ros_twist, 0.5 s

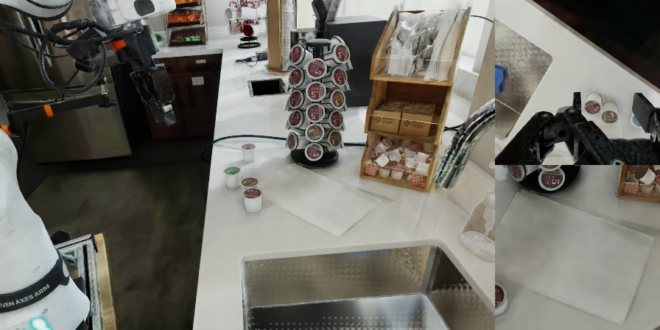R 300 50 273, 15 -17 -97, -14 97 -19, 56. Camera 203 -564 493, 34 81 -49, 90 -42 -7

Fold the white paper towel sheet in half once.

twist: {linear: {x: 0.130, y: -0.060, z: -0.046}, angular: {x: 0.05, y: 0.06, z: 0.04}}
gripper: {position: 0.045}
